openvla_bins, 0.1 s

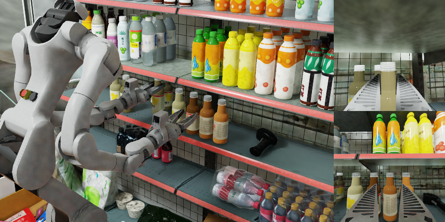R 92 12 1765, 62 -44 64, 77 24 -59, 60. L -37 -138 2111, 71 -41 57, 70 27 -67, 41. Camera 822, 0 -93 -37

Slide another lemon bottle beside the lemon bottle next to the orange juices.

128 128 128 128 128 128 130 134 135 114 127 131 129 78
